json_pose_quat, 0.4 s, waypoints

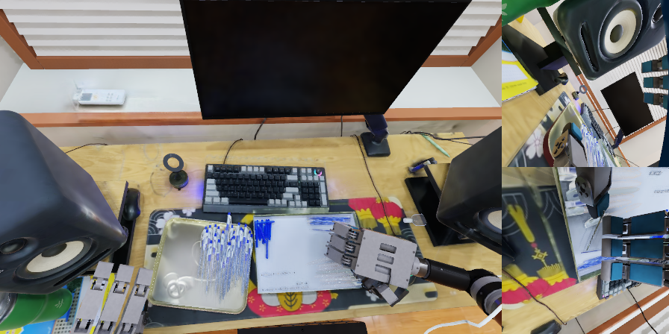R 408 -41 27, 38 -8 -92, -72 -65 -24, 2, tips -99 -74 129, -81 -83 112, -55 -97 106, -31 -113 102. L 324 483 111, 93 1 -37, 37 0 93, 144, tips -104 36 147, -157 205 127, -127 222 126, -95 235 127. Camera 303 252 722, 49 -6 -87, -4 -100 5
{"right": {"position": [0.408, -0.041, 0.027], "rotation": [0.045, -0.887, 0.418, -0.191], "gripper": 0.002, "thumb": [-0.099, -0.074, 0.129], "index": [-0.081, -0.083, 0.112], "middle": [-0.055, -0.097, 0.106], "ring": [-0.031, -0.113, 0.102]}, "left": {"position": [0.324, 0.483, 0.111], "rotation": [0.393, 0.582, 0.588, 0.402], "gripper": 0.144, "thumb": [-0.104, 0.036, 0.147], "index": [-0.157, 0.205, 0.127], "middle": [-0.127, 0.222, 0.126], "ring": [-0.095, 0.235, 0.127]}}

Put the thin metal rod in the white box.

{"right": {"position": [0.408, -0.040, 0.027], "gripper": 0.004, "thumb": [-0.099, -0.074, 0.130], "index": [-0.080, -0.082, 0.111], "middle": [-0.055, -0.096, 0.105], "ring": [-0.030, -0.112, 0.101]}}
